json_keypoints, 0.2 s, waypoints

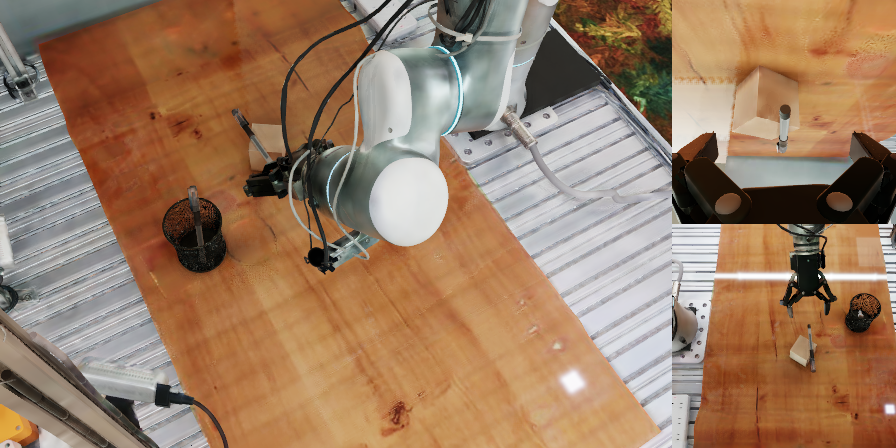R 430 4 97, 7 -69 -72, 99 10 0, 92. Camera 649 550 1001, -25 -40 -88, -88 48 3
{"arm": {"points": [421.7, 86.8, 183.3, 374.5, -1.5, 96.6, 486.0, 9.8, 96.9]}}

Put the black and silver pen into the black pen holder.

{"arm": {"points": [421.9, 87.1, 183.2, 376.1, -1.2, 96.6, 484.8, 10.1, 96.6]}}
